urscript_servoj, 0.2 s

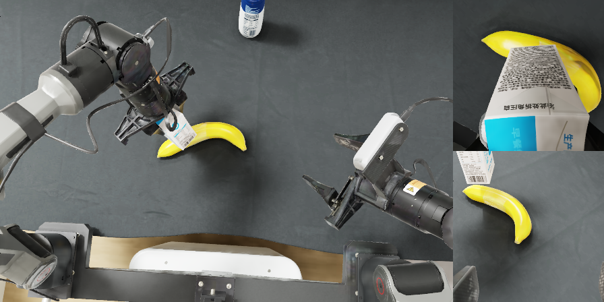R joints 8 45 -26 49 47 -74, 180 -160 226, 44 64 -63, 83 -55 1, 73. L joints -33 98 -70 -11 67 -80, 247 104 158, -12 -16 -98, 79 -62 0, 41. Camera 69 -13 851, 18 1 -98, 7 -100 0
servoj([0.1462, 0.7923, -0.4561, 0.8586, 0.8136, -1.2993]) # right
rq_move(68) # right
servoj([-0.5768, 1.7163, -1.2226, -0.1956, 1.1705, -1.3901]) # left
rq_move(151) # left

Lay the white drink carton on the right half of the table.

servoj([0.1558, 0.8083, -0.4365, 0.8963, 0.8261, -1.3558]) # right
rq_move(70) # right
servoj([-0.6288, 1.7212, -1.2721, -0.3330, 1.1800, -1.4753]) # left
rq_move(164) # left
